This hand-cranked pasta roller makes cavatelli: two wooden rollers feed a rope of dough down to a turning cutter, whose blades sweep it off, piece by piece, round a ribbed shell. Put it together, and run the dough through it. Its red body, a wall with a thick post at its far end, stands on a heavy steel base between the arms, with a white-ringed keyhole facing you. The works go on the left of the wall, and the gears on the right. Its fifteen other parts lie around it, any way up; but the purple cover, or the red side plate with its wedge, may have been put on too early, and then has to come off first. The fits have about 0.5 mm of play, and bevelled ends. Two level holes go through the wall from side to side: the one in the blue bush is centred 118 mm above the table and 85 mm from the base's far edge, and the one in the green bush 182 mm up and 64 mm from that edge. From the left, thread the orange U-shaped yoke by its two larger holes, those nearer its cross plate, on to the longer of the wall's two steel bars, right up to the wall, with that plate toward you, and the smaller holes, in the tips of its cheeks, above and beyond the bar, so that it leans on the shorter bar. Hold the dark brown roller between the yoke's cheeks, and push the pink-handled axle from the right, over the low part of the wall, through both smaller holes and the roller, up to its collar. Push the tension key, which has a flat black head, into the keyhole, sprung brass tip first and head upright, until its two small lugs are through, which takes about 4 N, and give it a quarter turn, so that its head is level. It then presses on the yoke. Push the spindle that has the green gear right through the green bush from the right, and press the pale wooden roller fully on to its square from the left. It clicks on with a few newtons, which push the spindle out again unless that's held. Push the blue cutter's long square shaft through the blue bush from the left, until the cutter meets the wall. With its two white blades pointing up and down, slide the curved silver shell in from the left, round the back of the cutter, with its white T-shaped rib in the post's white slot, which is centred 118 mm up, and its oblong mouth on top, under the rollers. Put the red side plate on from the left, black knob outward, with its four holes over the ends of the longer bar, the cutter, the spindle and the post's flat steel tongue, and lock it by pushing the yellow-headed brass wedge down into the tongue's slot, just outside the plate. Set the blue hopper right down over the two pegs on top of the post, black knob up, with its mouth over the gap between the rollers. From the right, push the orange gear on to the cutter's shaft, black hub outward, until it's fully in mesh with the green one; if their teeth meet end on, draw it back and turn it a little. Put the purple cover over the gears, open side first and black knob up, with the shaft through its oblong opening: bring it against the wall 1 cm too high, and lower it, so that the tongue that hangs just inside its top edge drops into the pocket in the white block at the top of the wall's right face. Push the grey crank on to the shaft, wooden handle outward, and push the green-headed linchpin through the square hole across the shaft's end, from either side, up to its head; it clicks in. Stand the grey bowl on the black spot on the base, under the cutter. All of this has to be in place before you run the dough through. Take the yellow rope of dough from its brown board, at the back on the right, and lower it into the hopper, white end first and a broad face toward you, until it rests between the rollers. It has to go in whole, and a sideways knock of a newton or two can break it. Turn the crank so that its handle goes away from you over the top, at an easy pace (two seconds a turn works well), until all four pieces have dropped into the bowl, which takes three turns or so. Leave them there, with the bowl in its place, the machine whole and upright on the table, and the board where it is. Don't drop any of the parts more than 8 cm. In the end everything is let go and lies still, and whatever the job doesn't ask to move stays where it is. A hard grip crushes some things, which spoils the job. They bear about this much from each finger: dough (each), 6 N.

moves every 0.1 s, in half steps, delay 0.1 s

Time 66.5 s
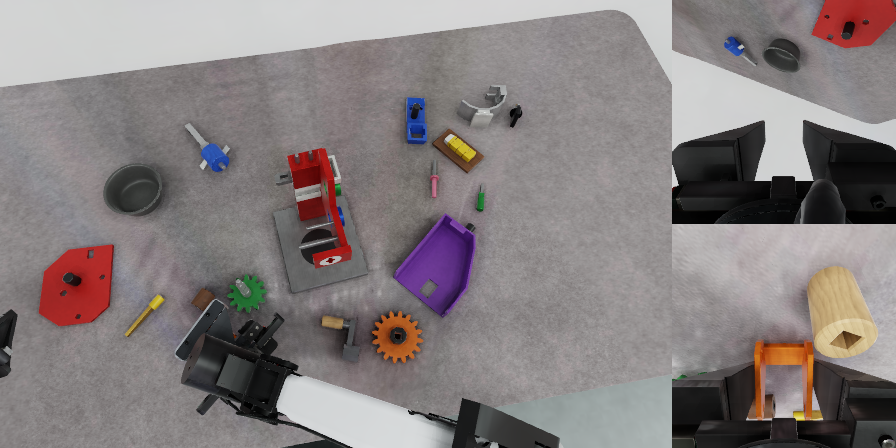C568 R456690274462587531436500423041 L403631274501560580409534475031

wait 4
R502494499
R502486499
R503464497499498498490
R502444495497496499490
R502414488496488502490
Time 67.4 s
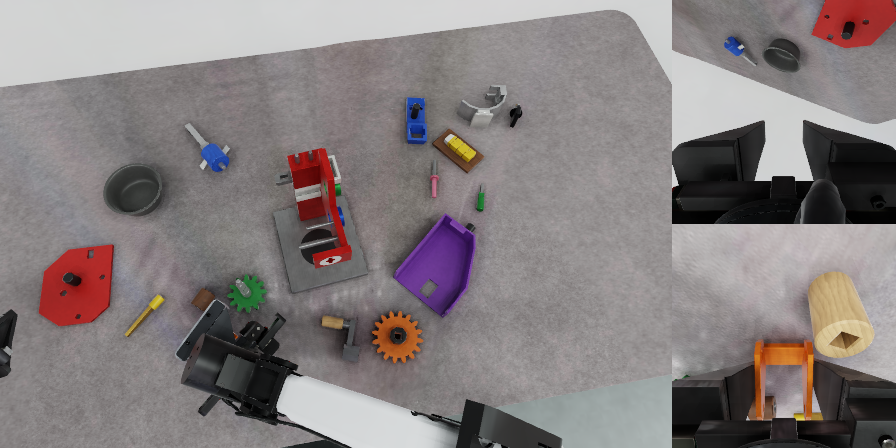C568 R457687273464588529437500422041 L403631274501560580409534475031

R507398480494482502490
R511390469492474501490
R510386461490470502490
R511384459486470504490
R511384459485470506490
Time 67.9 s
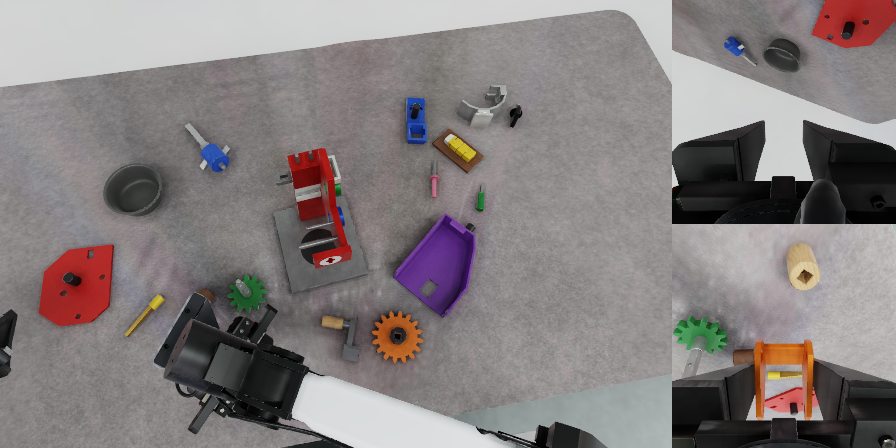C568 R458662266457589515453492412041 L403631274501560580409534475031

R515384457484470509490
R517384456482472510490
R522384454479472511490
R528386454477474512490
R535396455476476510490
